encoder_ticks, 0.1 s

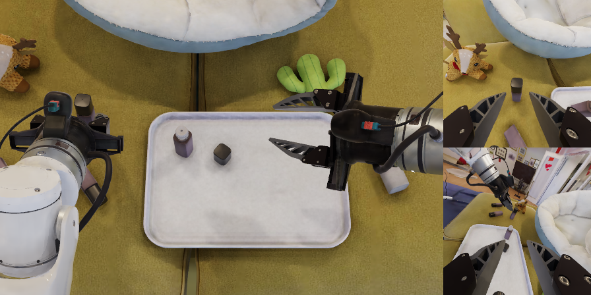R joints -72 -47 77 -71 14 -19 70, 503 -185 154, 36 84 -40, 91 -22 36, 43. L joints 87 -98 -81 -97 6 52 5, 565 101 86, 76 -5 -65, -9 -100 -3, 43. Camera 117 -82 895, 44 -2 -90, -5 -100 0
1225,1516,2927,1240,2210,1837,2845,43,3033,932,1131,943,2114,2644,2108,43

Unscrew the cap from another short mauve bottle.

1225,1516,2927,1240,2210,1837,2845,44,3031,906,1134,966,2113,2616,2167,44
